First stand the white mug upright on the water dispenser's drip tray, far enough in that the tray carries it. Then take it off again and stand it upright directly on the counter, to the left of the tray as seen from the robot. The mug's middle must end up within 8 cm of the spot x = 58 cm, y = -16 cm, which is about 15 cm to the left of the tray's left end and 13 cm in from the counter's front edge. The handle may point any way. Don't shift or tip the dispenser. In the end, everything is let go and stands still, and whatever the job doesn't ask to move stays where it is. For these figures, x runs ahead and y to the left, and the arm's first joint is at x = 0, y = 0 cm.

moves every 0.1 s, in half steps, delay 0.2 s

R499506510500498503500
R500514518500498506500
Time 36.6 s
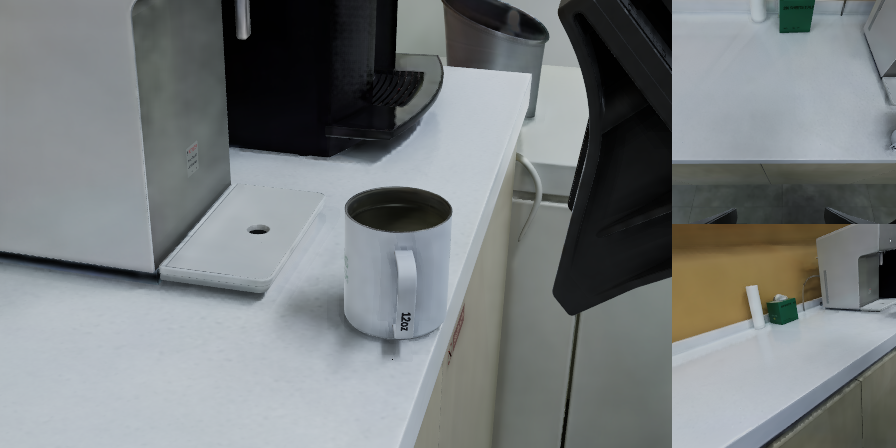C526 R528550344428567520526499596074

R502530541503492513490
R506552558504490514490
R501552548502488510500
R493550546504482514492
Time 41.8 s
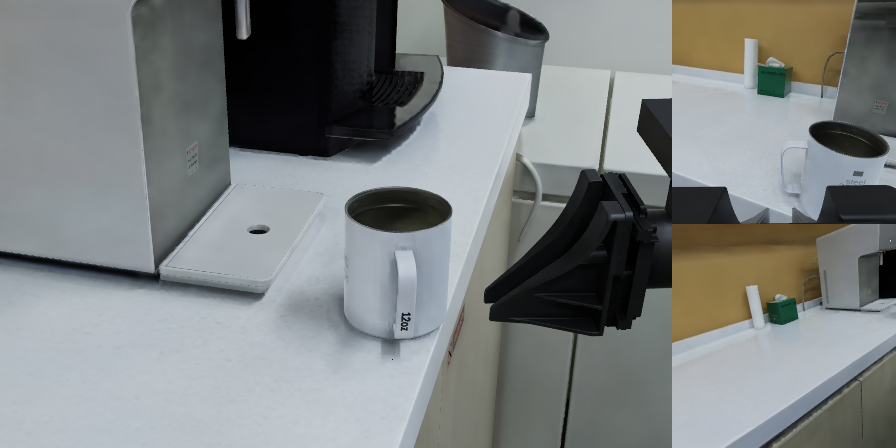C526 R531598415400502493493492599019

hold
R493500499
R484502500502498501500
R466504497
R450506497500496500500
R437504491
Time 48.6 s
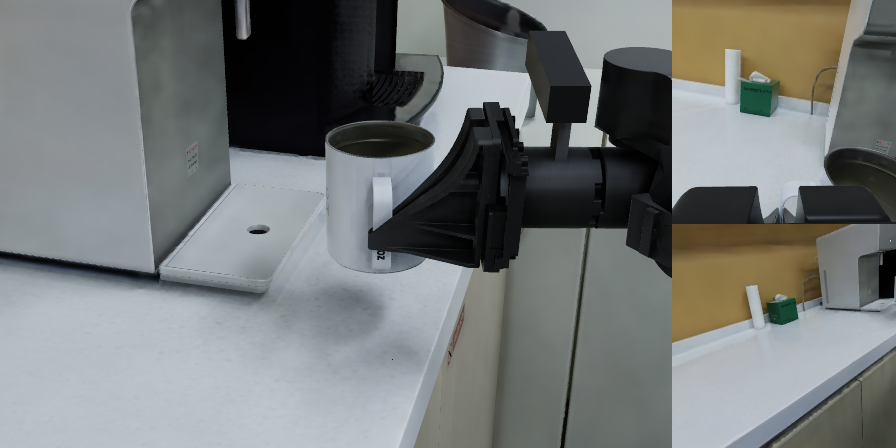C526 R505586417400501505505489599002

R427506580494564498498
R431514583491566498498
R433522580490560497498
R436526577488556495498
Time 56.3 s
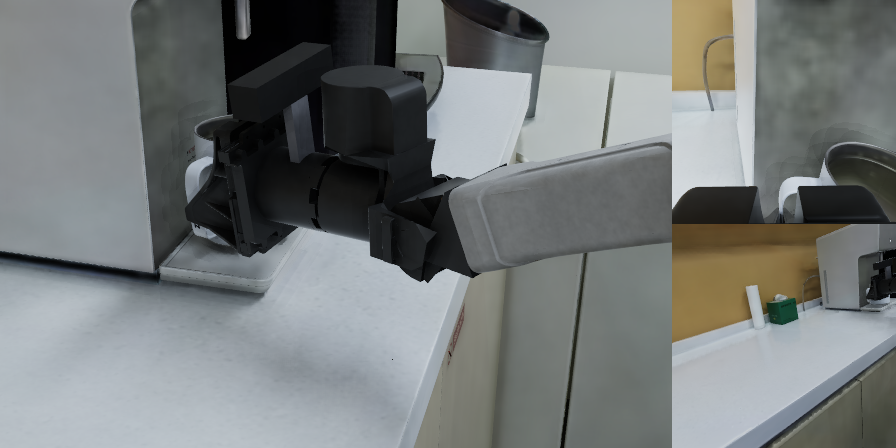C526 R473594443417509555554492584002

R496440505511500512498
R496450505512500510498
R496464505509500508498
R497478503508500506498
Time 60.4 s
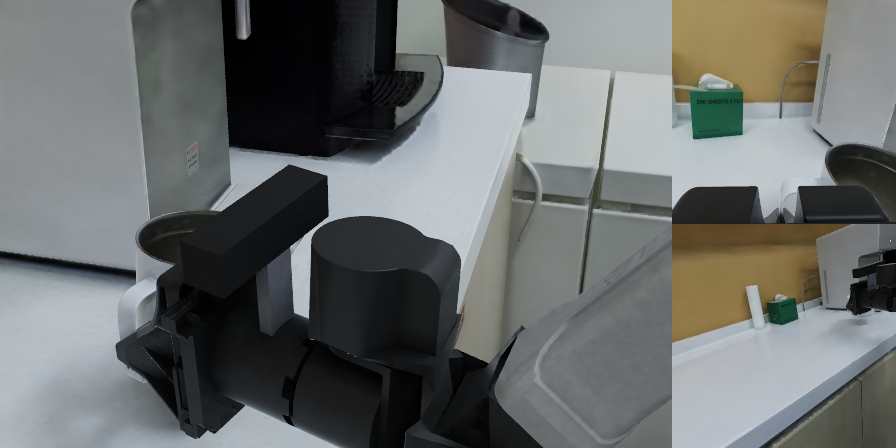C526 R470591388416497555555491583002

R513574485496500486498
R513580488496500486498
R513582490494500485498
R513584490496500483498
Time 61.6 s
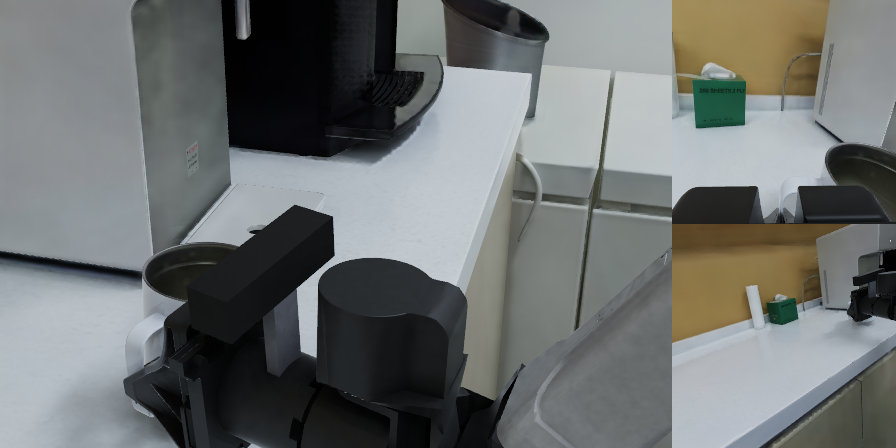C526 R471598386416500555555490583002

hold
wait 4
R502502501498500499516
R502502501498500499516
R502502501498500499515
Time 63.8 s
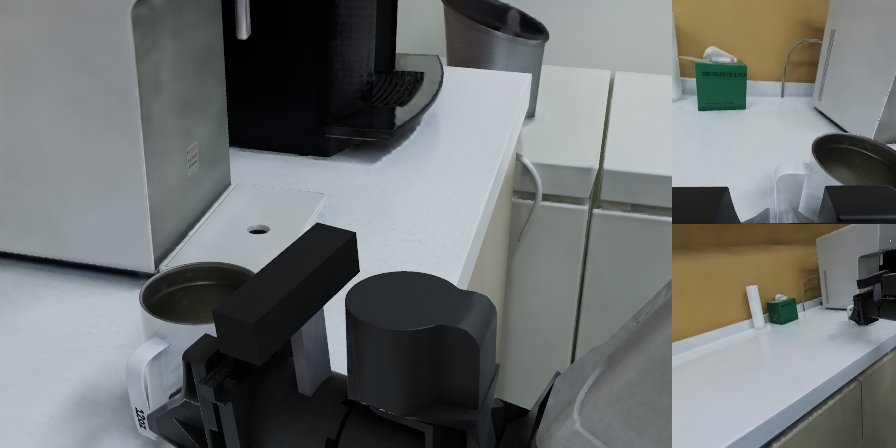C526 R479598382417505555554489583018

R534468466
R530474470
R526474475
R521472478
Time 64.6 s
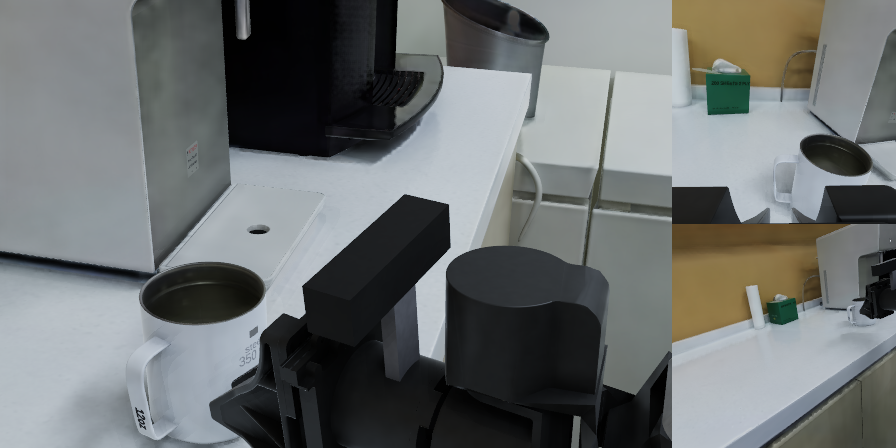C526 R487592376416504555554489583023

R515482482
R511486483
R507488488
R503490490
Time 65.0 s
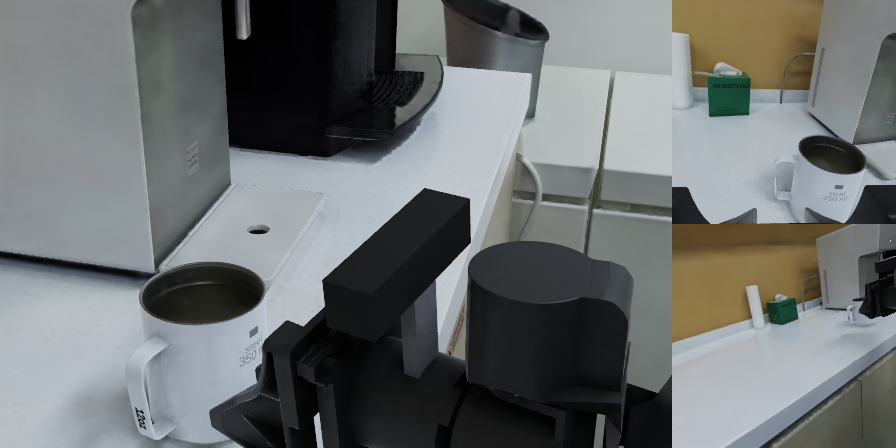C526 R489591375417503555554489583040

R503490490
R503490490
R503490490
R502488491
R501488496
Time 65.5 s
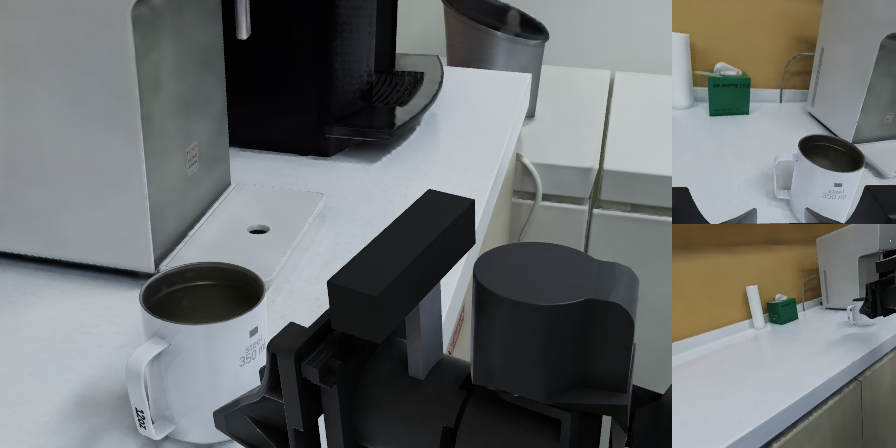C526 R490591374417504555554489583040

R501490498
R500494500
hold
hold
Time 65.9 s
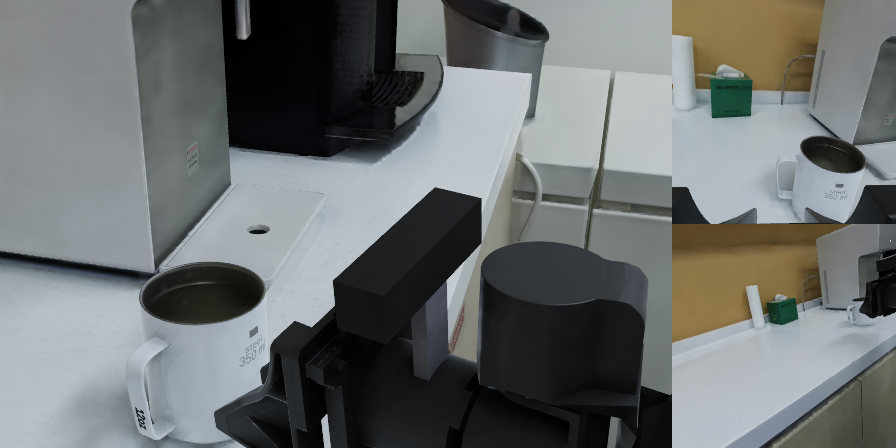C526 R490590373416503555554489583040

hold
hold
hold
hold
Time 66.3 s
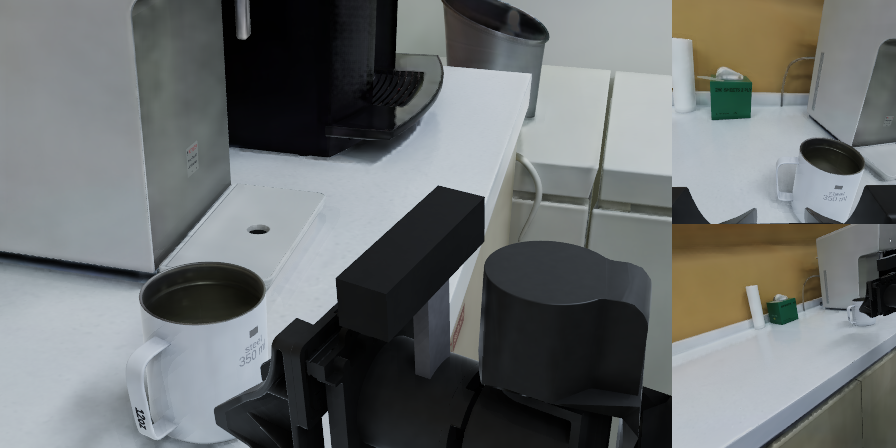C526 R490589373416502555555489583040

hold
hold
hold
hold
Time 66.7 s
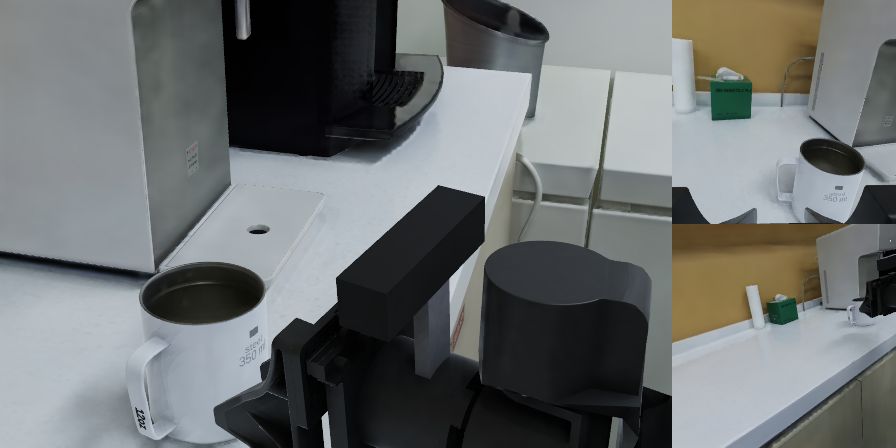C526 R490589373416502555555489583040

hold
hold
hold
hold
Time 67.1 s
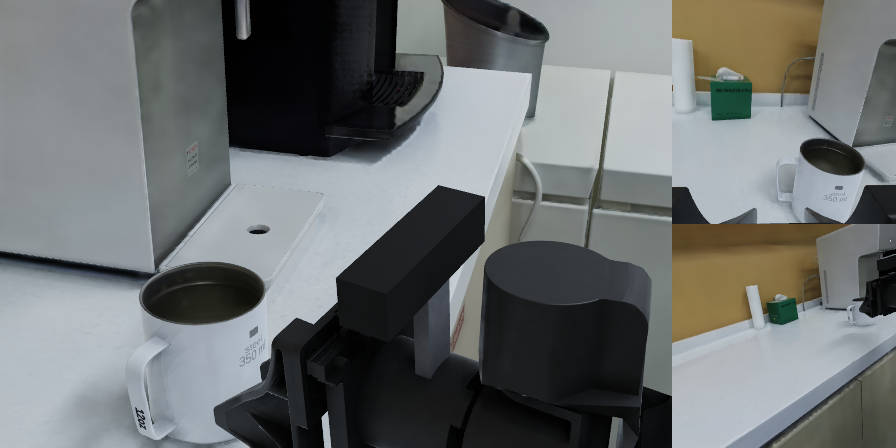C526 R490589373416502555555489583040

hold
hold
hold
hold
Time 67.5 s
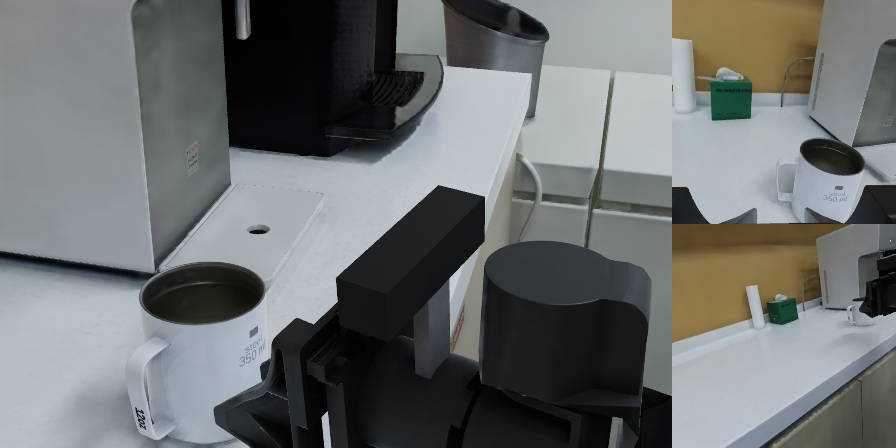C526 R490589373416502555555489583040

done
